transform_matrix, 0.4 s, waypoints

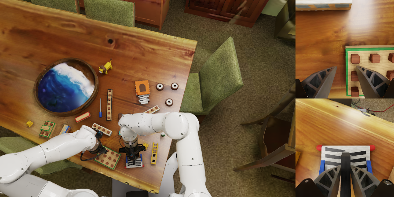R 232 45 34, -41 -2 -91, -5 100 0, 14. L 289 248 48, 1 -1 -100, -46 -89 0, 33. Camera 55 -39 1285, 41 -1 -91, -4 -100 -1
right matrix: -0.912 -0.046 -0.407 0.232 -0.041 0.999 -0.021 0.045 0.408 -0.002 -0.913 0.034; gripper: 0.014
left matrix: 0.889 -0.457 0.012 0.289 -0.457 -0.889 -0.008 0.248 0.014 0.002 -1.000 0.048; gripper: 0.033

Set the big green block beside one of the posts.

right matrix: -0.860 -0.405 -0.309 0.261 -0.421 0.907 -0.016 0.049 0.287 0.116 -0.951 0.099; gripper: 0.000
left matrix: 0.889 -0.457 0.013 0.290 -0.457 -0.889 -0.007 0.249 0.014 0.000 -1.000 0.055; gripper: 0.032
